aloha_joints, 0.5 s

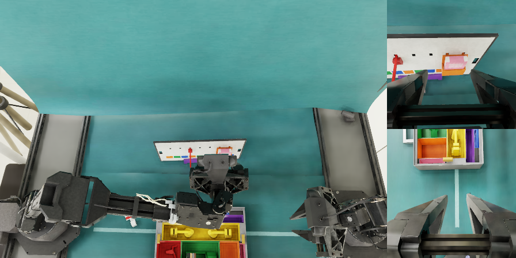R joints 16 -49 50 -9 55 18, -30 -238 229, -1 58 -81, 100 0 -1, 24. L joints -3 33 -19 58 80 -107, 145 -55 193, 83 -9 -54, -4 -99 10, 56. Camera -147 -4 1031, 42 3 -91, 2 -100 -2
[-0.052, 0.574, -0.329, 1.020, 1.395, -1.871, 0.92, 0.271, -0.858, 0.876, -0.161, 0.953, 0.313, 0.40]

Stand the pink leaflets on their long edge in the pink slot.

[-0.105, 0.863, -0.567, 1.231, 1.608, -1.905, 0.93, 0.270, -0.842, 0.879, -0.164, 0.956, 0.311, 0.42]
